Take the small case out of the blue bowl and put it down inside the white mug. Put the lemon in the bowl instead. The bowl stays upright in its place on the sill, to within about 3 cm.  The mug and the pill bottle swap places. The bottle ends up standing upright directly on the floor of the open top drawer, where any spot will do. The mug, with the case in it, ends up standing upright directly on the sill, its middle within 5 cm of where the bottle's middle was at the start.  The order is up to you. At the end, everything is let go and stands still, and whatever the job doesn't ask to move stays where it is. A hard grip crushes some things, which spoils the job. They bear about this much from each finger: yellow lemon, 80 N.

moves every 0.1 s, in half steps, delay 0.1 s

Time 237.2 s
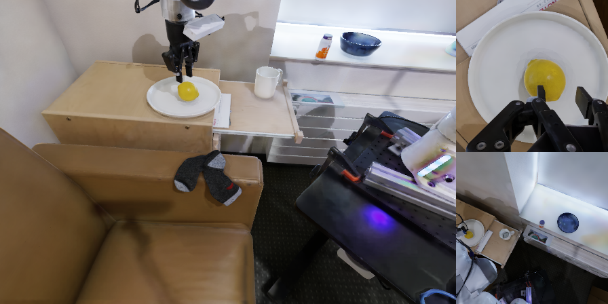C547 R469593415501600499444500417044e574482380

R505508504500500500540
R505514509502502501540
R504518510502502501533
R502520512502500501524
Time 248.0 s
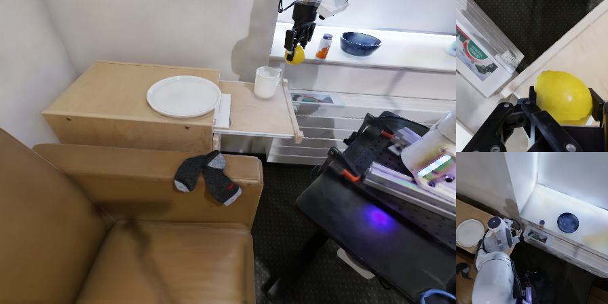C547 R566585446504600497428501431063e620447373

R564470549507502509490
R553472544505500509490
R554472547505500509490
R557472550506500507490
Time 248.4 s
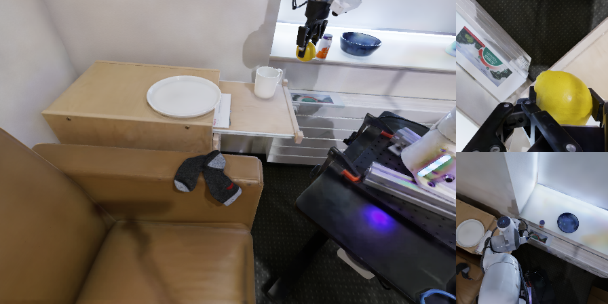C547 R577583451504600497426501433063e623446372

R565470553506502507490
R552472548506502507490
R553472550506502507490
R555470555506502507490
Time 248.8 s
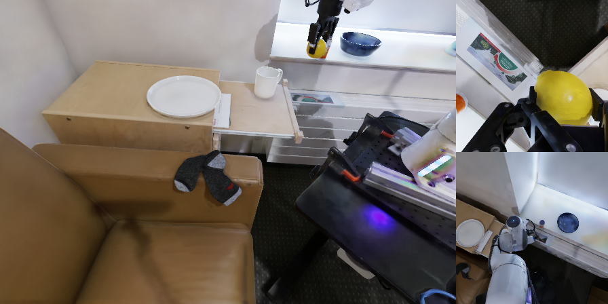C547 R588582456504600498424501435063e626446371

R561468562504502506490
R549470559504500506490
R550470562503500508490
R551472565501500507490
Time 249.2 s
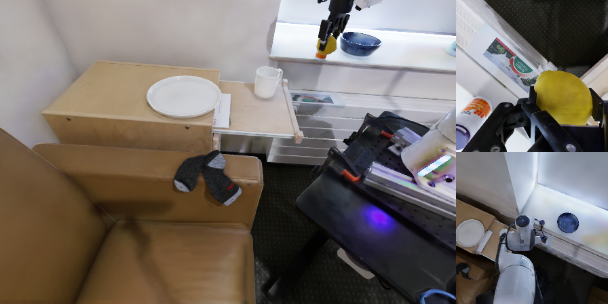C547 R598580462503600499422502437063e628445372

R557472571501502507490
R547476565502500505490
R546480571501500507490
R547484574501500507490
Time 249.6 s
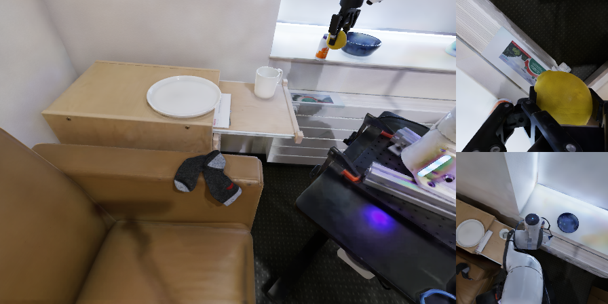C547 R608577468504600499421502439063e631446373

R555484581501502507490
R543486574501502507490
R546486578501502507490
R546486582501500507490
